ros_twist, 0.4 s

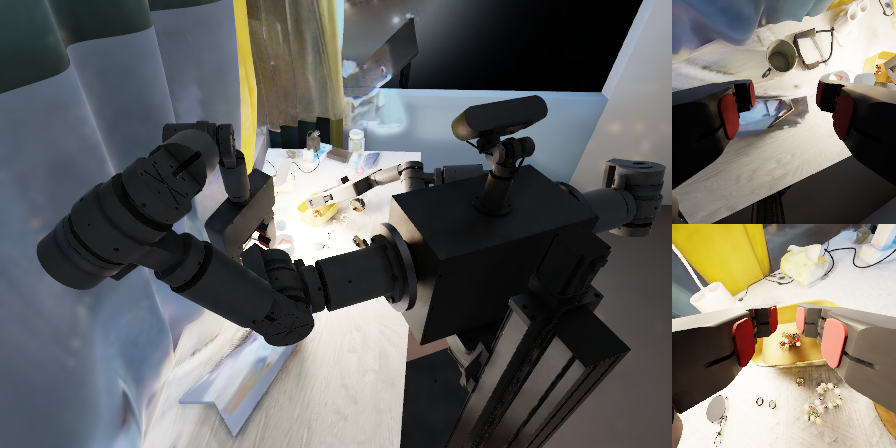R 707 140 68, 61 53 -59, 53 -83 -19, 41. L 324 421 221, 31 -2 -95, 60 -78 21, 106. Camera -431 449 981, 71 -25 -66, -33 -94 0

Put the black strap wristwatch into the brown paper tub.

right_twist: {linear: {x: -0.166, y: -0.092, z: 0.086}, angular: {x: 0.02, y: -0.24, z: -0.01}}
right_gripper: {position: 0.106}
left_twist: {linear: {x: 0.000, y: 0.000, z: 0.000}, angular: {x: 0.00, y: 0.00, z: 0.00}}
left_gripper: {position: 0.106}
